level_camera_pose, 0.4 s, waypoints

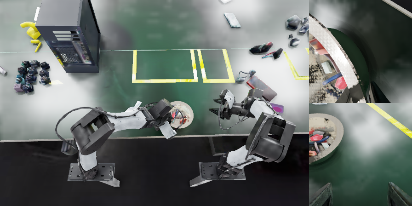R 313 842 429, -75 51 42, 50 1 87, 59. L 87 906 367, 50 83 26, -70 56 -43, 18. Camera 939, 1 89 46, 100 -1 0
R578711357425551542550501587059 L522726342550583526430556457018

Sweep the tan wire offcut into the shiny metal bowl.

R578710357425551542550501587060 L520724341550582527430557457038
